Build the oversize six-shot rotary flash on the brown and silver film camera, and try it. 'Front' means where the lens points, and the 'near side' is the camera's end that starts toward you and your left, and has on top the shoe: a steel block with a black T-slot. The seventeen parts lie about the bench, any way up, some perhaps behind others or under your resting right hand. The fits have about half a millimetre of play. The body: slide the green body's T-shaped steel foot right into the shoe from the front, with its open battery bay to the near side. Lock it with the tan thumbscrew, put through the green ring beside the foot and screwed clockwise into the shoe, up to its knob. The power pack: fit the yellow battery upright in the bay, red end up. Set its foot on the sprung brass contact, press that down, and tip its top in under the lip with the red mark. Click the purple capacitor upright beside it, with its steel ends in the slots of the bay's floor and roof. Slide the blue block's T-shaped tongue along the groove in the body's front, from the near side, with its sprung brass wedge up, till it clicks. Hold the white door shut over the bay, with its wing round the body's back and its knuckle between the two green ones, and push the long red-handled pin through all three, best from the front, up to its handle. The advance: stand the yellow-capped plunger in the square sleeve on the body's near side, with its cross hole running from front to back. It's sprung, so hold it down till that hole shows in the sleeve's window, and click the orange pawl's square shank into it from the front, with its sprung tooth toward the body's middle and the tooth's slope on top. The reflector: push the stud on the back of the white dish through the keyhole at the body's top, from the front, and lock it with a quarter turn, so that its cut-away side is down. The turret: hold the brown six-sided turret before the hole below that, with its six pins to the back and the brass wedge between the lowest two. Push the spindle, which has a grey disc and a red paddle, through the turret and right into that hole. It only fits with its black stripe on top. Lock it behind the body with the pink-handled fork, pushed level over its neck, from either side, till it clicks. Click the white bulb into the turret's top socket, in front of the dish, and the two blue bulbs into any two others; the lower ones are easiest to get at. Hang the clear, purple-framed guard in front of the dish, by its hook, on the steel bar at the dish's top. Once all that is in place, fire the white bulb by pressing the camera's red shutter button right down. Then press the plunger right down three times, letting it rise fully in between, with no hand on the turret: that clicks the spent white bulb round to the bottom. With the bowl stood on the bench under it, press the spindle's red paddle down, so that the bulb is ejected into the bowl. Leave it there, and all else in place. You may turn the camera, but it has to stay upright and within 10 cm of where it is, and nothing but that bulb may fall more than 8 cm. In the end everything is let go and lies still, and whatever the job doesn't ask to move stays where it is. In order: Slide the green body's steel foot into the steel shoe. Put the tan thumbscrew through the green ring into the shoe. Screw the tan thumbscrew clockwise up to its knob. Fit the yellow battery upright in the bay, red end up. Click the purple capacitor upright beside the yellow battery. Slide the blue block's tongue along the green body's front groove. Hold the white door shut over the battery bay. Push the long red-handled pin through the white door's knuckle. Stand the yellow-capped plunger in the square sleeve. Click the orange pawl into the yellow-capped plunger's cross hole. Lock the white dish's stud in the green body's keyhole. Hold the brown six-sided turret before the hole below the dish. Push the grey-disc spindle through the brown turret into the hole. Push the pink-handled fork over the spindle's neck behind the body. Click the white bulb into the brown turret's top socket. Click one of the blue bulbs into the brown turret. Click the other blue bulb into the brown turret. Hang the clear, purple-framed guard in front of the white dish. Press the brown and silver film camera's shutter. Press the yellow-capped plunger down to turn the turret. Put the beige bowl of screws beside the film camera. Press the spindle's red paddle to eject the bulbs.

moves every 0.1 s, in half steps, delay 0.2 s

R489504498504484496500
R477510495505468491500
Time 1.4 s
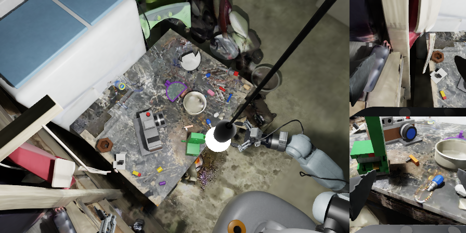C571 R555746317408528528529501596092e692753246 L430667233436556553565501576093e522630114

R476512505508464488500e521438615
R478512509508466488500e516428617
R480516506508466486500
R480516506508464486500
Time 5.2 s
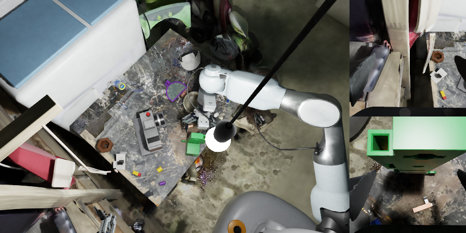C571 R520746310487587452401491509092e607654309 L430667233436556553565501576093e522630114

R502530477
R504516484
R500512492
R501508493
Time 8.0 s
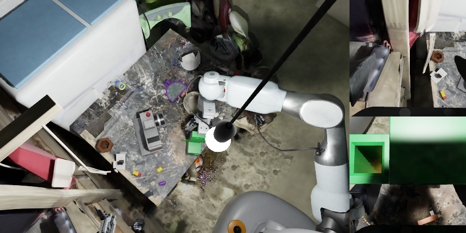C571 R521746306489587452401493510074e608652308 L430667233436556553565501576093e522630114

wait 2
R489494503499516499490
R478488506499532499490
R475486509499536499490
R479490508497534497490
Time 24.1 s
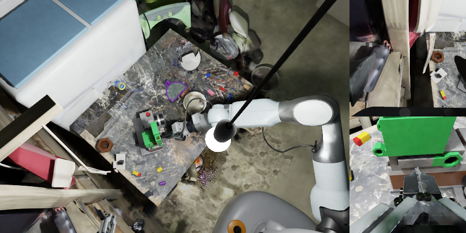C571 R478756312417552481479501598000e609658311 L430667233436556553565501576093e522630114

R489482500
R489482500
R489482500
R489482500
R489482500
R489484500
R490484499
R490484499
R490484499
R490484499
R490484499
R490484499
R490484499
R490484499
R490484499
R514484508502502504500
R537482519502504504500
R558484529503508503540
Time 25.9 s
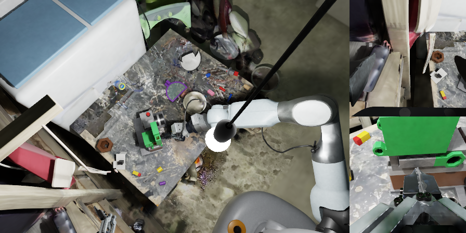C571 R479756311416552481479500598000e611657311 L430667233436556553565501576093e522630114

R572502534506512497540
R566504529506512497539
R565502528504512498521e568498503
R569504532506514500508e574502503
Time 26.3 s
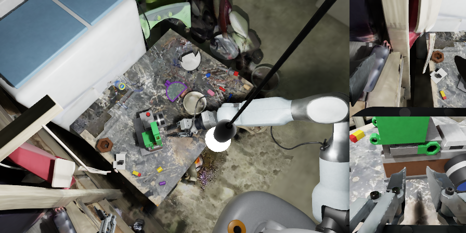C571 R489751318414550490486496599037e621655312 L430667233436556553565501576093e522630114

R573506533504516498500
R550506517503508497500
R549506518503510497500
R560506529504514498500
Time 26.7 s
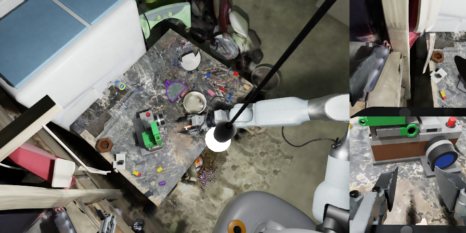C571 R500751324413550499494492600044e634654312 L430667233436556553565501576093e522630114

R573510533504516498500e578514496
R550512520501510499500e554516498
R549510518500510500500
R562508528503512500500
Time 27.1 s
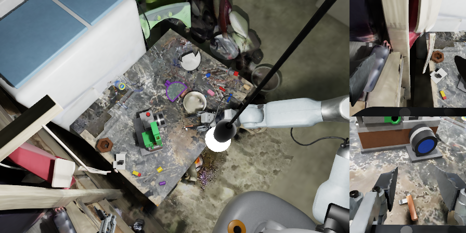C571 R511750330414550508503489599044e645655310 L430667233436556553565501576093e522630114

R572510534501516499500
R547510520500510500500
R547510517500510500500e545512490
R560512526500514500500
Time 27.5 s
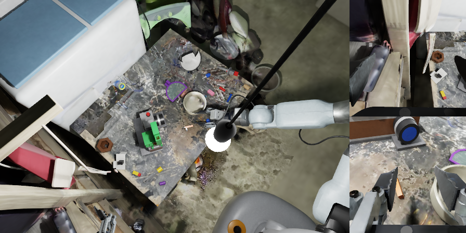C571 R521750336414549517511487598044e655656308 L430667233436556553565501576093e522630114

R572514532500516500500
R547510520500510500500
R547512520500510500500
R557510526500514500500
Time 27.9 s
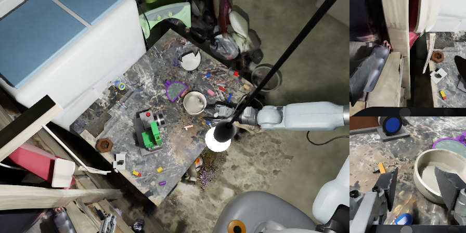C571 R531751342416548525521486597044e661655305 L430667233436556553565501576093e522630114

R573518533499516499500
R549514518500510500500e518494487
R547516520500510500500e517496488
R557516524499512501500
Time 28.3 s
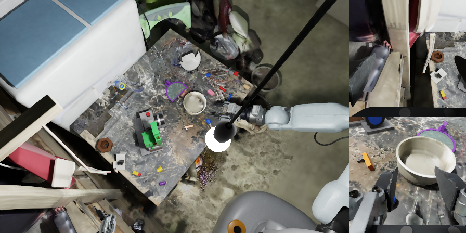C571 R542752348418546533529485594044e664652302 L430667233436556553565501576093e522630114

R570520533497516500500
R549516521499510499500
R547514520497510500500
R559516525497512503500
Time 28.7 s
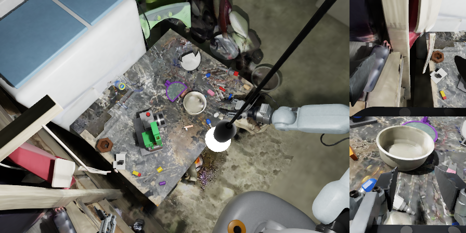C571 R552753354420545539537486592044e666651300 L430667233436556553565501576093e522630114

R572522532497516500500
R550518522499510499500
R548514525497510500500e518506492
R559518531496512502500e524510492
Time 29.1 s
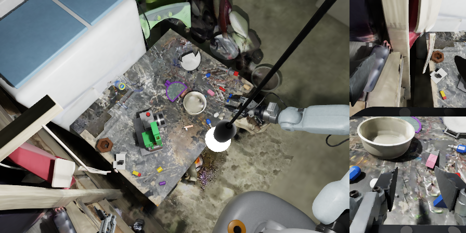C571 R562755359422544545545488589044e668649298 L430667233436556553565501576093e522630114

R572522537496516502500
R549518524499510501500
R547518523497508500500
R559520528496512502500
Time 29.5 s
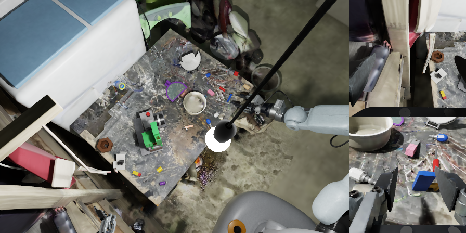C571 R572757365425543551552490585044e671650297 L430667233436556553565501576093e522630114

R572524537496514502500e527518492
R549518521496508502500e529520492
R547520523496510502500
R556522528494512503500
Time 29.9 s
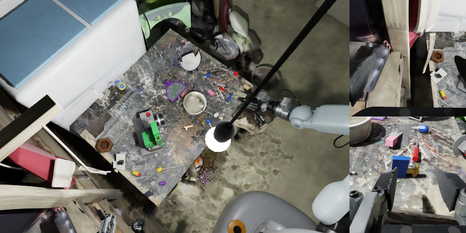C571 R582759371428543555558493581044e673651296 L430667233436556553565501576093e522630114

R566528532496512502500
R550520522497508500500e521518495
R540520516497506500500e525520494
R534518516496506502500
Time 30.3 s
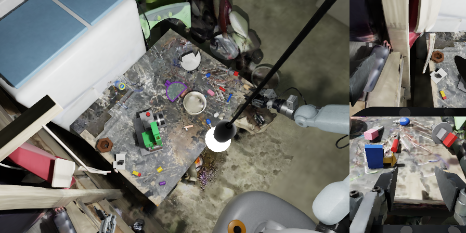C571 R592762376431542559564496577044e676653295 L430667233436556553565501576093e522630114

R536520514494506500500
R530518512497506500500
R524516509
R520516505497502500500e518516495
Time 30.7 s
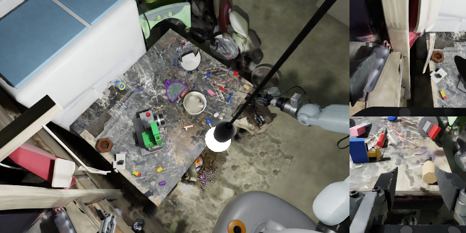C571 R598763380433542561566499575044e679656294 L430667233436556553565501576093e522630114

R519512506497502500500e521516492
R519514504497504500500
R517514502
R517516502497502500500
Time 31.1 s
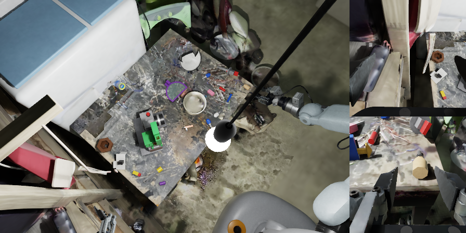C571 R600764381433542561568500574044e681658294 L430667233436556553565501576093e522630114

R513512504
R508510500e513510495
R504508496e511508494
R504510496
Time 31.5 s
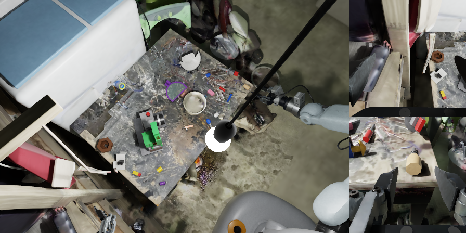C571 R602765382434542562568500573044e682659294 L430667233436556553565501576093e522630114

R503510494
R503510494
R503510494
R504510496
R504510496
R501508496
R501508496
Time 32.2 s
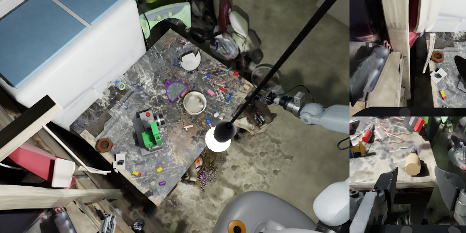C571 R602765382434542562568500573044e683659293 L430667233436556553565501576093e522630114

R501508496
R501508496
R501508496
R503506497
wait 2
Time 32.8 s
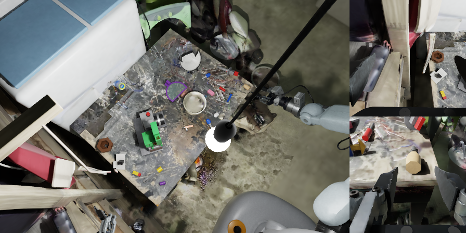C571 R603766382434543562568501573044e683660294 L430667233436556553565501576093e522630114

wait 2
R483512512500504500500
R470522524500508500500
R458524530
R464522535
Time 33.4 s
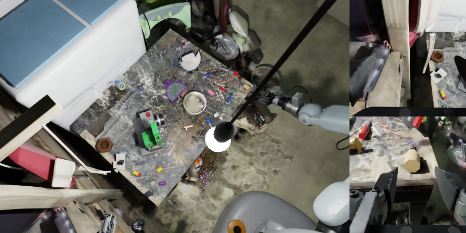C571 R599769384436543564571501571044e682663296 L430667233436556553565501576093e522630114

R481512526
R493504516
R496502510
R496502507
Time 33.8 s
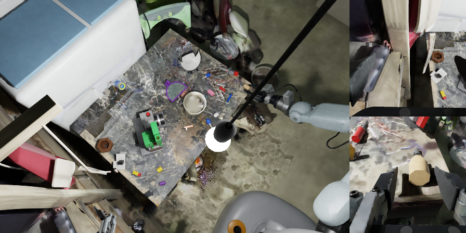C571 R595772388436543564571501571044e681668299 L430667233436556553565501576093e522630114

R499500504
R502500504500502500492
R500500503500502500492
R500500500500500500484
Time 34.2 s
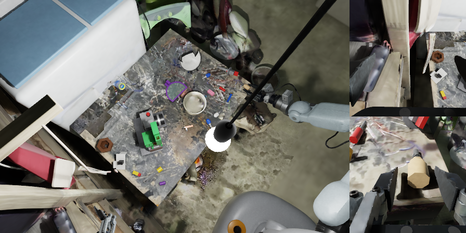C571 R594772389436543564571501570043e681669299 L430667233436556553565501576093e522630114

R500498500500500500484
R500500500500500500484
R500500500500500500484
R501500501500500500485
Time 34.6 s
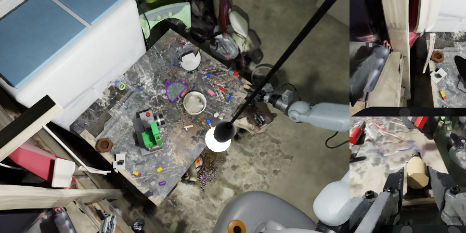C571 R594772389436543564571501570024e681669299 L430667233436556553565501576093e522630114

R501500501500500500486
R500498500500500500492
R501498501500500500492
R501488501500500500492
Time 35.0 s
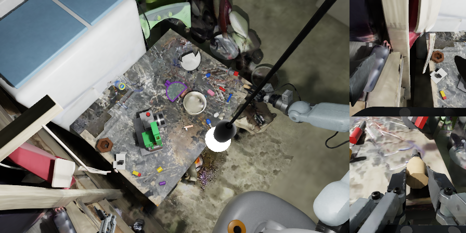C571 R594772389436543564571501570023e681669299 L430667233436556553565501576093e522630114

R501476501
R499454501
R496442499
R496460502
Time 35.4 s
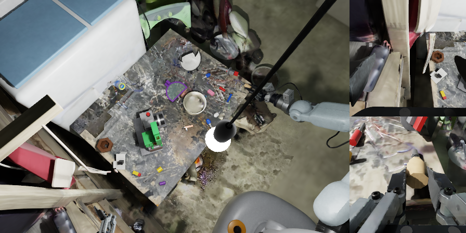C571 R595767389437543564571501570023e682666297 L430667233436556553565501576093e522630114

R496484499
hold
hold
hold
